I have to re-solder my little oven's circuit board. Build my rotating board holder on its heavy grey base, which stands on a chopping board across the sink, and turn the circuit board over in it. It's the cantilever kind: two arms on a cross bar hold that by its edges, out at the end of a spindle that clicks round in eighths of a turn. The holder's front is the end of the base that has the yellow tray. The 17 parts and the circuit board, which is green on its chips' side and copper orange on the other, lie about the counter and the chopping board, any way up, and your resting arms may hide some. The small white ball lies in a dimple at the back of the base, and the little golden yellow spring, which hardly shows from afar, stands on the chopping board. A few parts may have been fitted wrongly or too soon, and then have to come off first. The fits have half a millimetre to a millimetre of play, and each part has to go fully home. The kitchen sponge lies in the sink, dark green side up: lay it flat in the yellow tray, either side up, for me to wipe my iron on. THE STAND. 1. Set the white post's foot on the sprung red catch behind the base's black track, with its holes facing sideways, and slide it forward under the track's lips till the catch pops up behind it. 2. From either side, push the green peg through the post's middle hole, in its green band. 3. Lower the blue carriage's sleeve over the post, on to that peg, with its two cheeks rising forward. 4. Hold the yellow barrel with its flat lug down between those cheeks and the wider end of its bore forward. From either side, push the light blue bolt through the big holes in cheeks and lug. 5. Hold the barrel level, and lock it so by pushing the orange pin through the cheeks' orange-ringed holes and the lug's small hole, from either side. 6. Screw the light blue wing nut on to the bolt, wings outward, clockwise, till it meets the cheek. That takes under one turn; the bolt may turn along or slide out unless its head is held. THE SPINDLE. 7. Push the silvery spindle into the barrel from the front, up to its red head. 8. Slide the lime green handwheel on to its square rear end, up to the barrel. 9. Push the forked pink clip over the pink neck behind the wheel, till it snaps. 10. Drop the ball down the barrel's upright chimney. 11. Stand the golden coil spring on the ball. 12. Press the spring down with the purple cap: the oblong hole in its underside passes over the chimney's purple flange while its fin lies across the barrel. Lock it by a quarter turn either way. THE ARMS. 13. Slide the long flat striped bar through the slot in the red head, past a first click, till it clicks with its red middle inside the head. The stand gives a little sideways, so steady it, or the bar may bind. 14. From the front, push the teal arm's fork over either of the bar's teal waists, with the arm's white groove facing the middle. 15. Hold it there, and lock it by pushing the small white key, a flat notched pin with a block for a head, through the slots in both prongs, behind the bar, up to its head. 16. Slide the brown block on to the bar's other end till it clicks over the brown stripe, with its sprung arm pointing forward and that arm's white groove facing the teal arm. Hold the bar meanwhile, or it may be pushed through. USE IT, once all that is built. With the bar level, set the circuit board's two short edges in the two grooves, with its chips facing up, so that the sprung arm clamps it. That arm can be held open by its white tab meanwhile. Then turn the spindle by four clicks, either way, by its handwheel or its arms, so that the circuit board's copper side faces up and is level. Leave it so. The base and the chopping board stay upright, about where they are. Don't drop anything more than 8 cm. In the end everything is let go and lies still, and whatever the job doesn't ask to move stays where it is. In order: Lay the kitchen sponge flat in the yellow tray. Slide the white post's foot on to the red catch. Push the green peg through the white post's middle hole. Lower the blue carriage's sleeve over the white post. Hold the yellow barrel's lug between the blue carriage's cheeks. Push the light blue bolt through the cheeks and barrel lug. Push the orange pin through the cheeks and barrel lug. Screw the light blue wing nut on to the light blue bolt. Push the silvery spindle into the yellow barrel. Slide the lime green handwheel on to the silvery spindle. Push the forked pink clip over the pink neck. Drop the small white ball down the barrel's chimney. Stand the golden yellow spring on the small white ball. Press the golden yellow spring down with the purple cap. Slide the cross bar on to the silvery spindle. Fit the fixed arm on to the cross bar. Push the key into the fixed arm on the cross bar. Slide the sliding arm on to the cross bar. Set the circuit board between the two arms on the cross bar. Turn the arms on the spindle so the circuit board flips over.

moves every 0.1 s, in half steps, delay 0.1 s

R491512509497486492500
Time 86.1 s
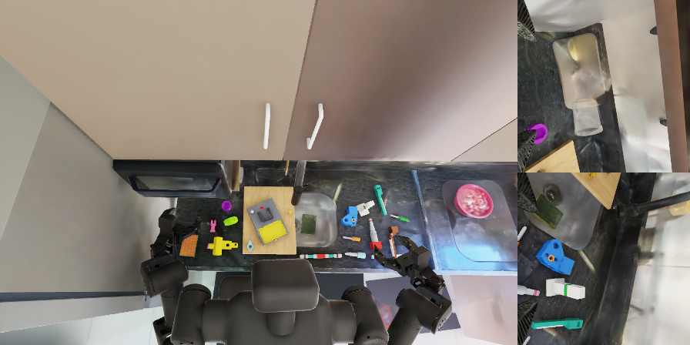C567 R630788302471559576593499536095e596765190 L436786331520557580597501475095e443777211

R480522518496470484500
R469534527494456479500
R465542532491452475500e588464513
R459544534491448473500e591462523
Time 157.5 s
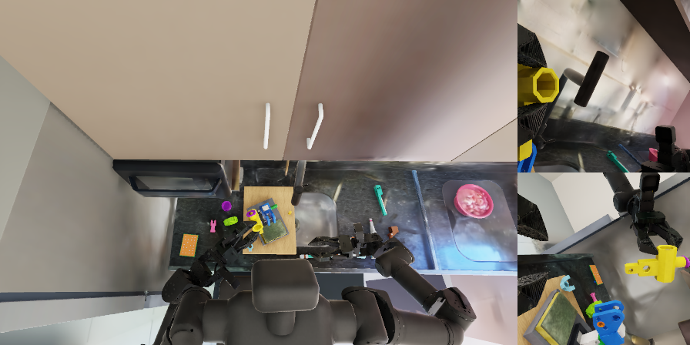C567 R557798290402520496505544590039e645735229 L507762309575502566530588463040e428759190

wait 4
R515512505502490496500 L519496524511498509490
R529526511501482492500 L539490550522496520490
R555536529502474484500 L563486548535496527490
R574540535504468478500 L578490534543496528490
R591532541503472468500 L568514517539496524490
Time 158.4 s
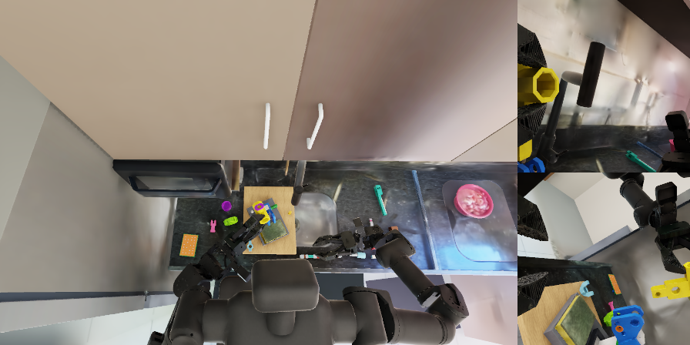C567 R568806290408531476492545589039e644738234 L518762317572501569512598485040e433766195

R596524537500476460500 L553536507534496523490
R607514521501482454500 L528540499518498514490
R608508513503490451500 L512532497e491500507
R614510497507494449500 L502516500e481498508
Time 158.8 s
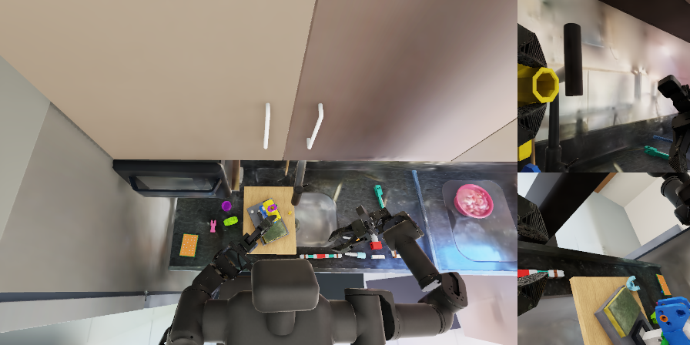C567 R588810295425557465495547588039e645732241 L524768318571498571502600500040e438769197

R613512487509498449500 L502508498
R616522476515500452500
R617530468522498456500
R612544459526498461500
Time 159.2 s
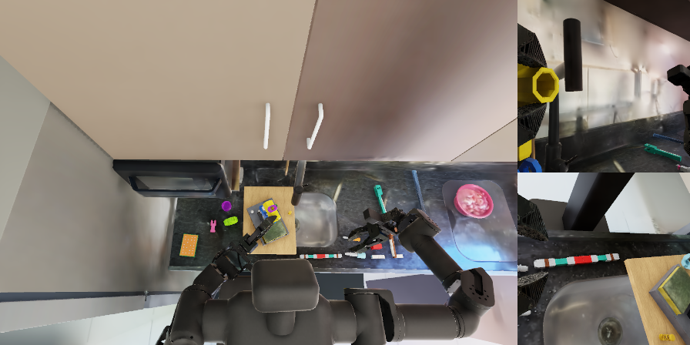C567 R610814295447582477509533594039e649711242 L525769318571499570502600500040e437769198

R608552453531496467500
R590552455532496477500e488424517
R575548462530496483500e493462507
R551538469519498490500
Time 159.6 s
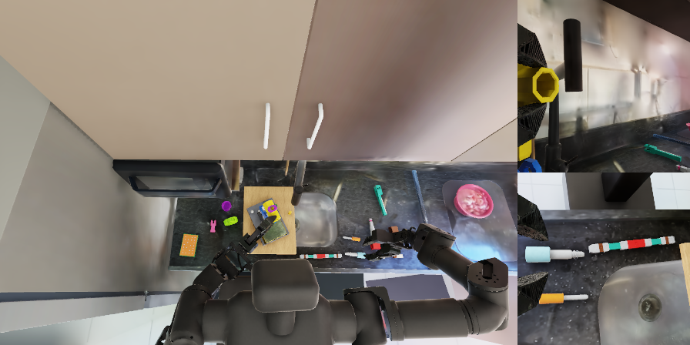C567 R627824290463593500511505599039e649693244 L525769318571499570502600500040e436769198

R530526477512498497500 Le490498505
R513512493 Le490498505
R505506493
hold
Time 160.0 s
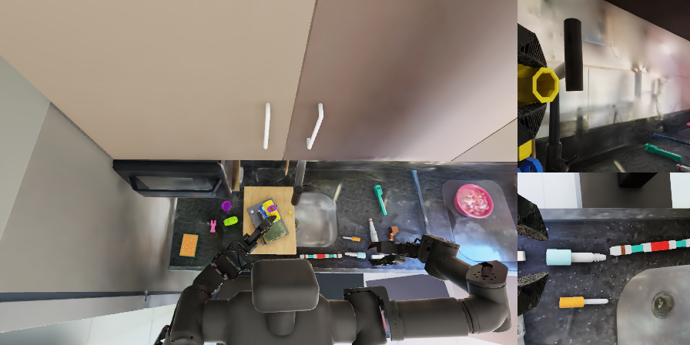C567 R631827287464593504510499599039e649693244 L524769318571499570502600500040e435769199

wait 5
R490522501
R480544502
R476548502
R480540502
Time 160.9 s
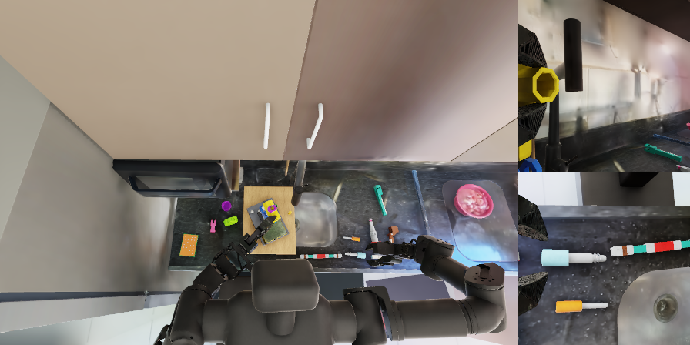C567 R628834287465593504510500600039e650698242 L525769318571499570502600500040e435769199

R486532503
R486526503
R492514503
R496504502
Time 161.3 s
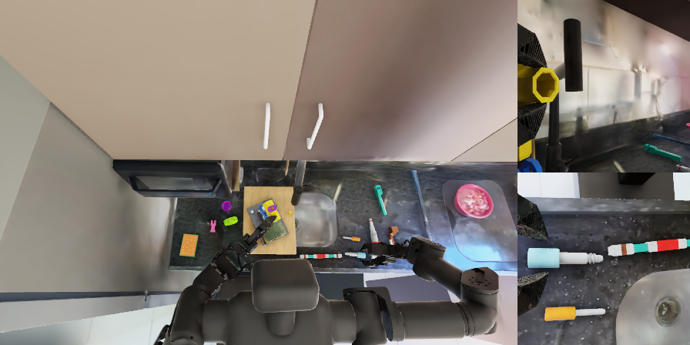C567 R626839288464593504510500600039e650704241 L525769318571499570502600500040e435769199

R502500502500502498462
R502500502500502498462
R498500500500500500471
R500500500500500500478
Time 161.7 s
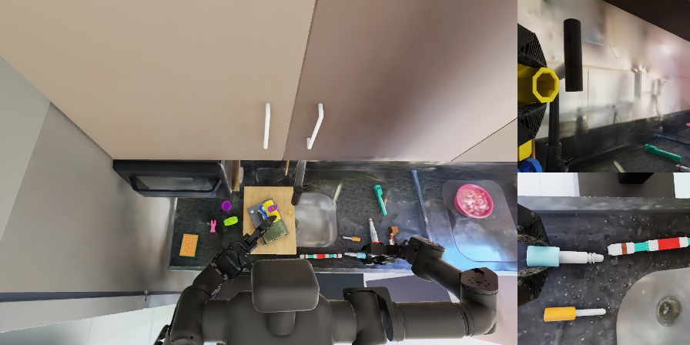C567 R626839288465594504511500599024e650704241 L525769318571499570502600500040e435769199

R500500500500500500478
R500500500500500500478
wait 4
R500478500
R500456500
R485434508508496501490
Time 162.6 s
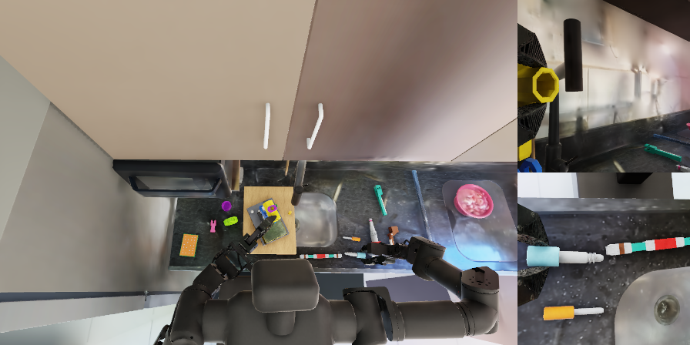C567 R626835288464593504511500599024e650700242 L525769318571499570502600500040e435769199

R467426515518494500490
R435424531534488503490
R408428541547484505490
R390436549549482509490
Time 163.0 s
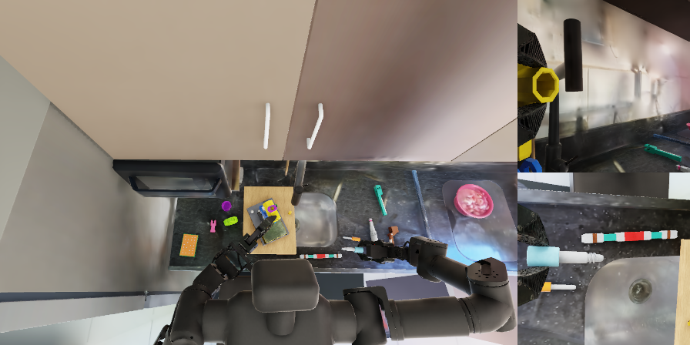C567 R613821295461589524504476597024e648687244 L525769318571499570502600500040e435769199

R389442555549482511490
R388450564547480511490
R386458566543480512490
R381462574543482512490
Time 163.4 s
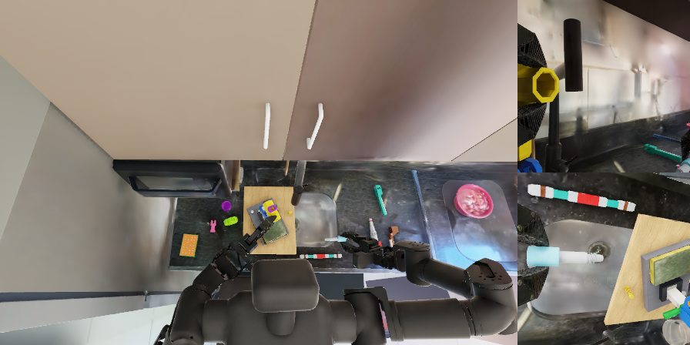C567 R592811307451574546494445583024e648689243 L525769318571499570502600500040e435769199

R381466578541482512490
R379468578537480510490
R381470580537482508490
R380466582535484505490
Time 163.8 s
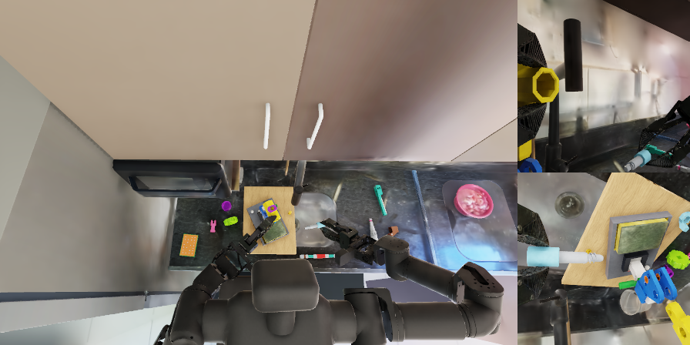C567 R569806322440558556485424563024e649708240 L525769318571499570502600500040e435769199

R382466582532484501490
R387458572530486497490
R396458561525490493490
R422468528514494499490e466584501
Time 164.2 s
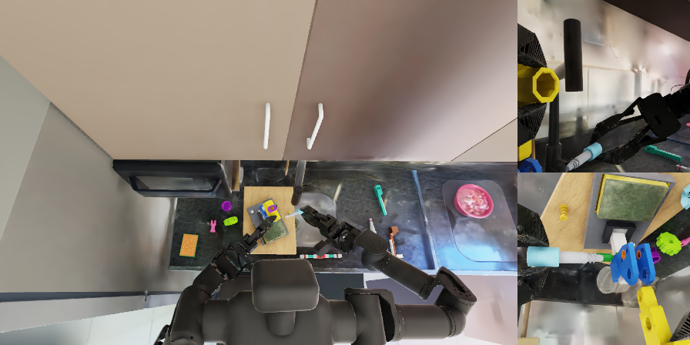C567 R549801335438551559475415546024e646732239 L525769318571499570502600500040e435769199

R448480505504498504490e477550494
R480496496
R490498497
hold
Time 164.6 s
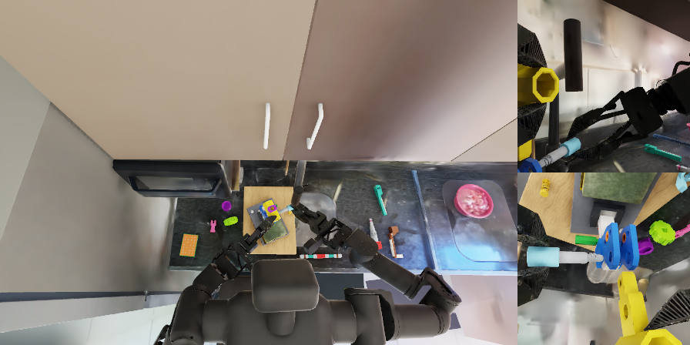C567 R543799336436549560476414544024e642741239 L525769318571499570502600500040e435769199

hold
L502506500502502502490
L502510498
L504514498
L504514498
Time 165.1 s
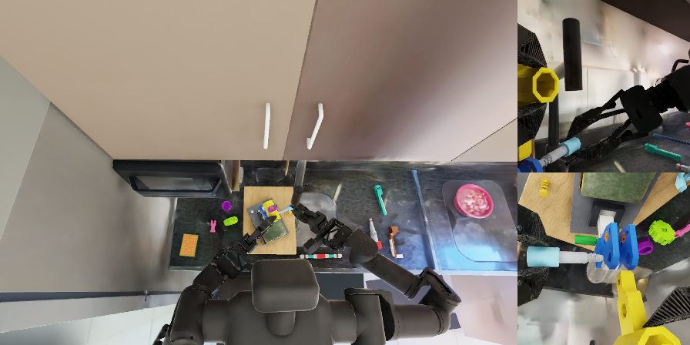C567 R542799336436548560476414544024e642741239 L525770318572498570501600501040e435769199

L502516498
L500516500
L500516500
L502516500
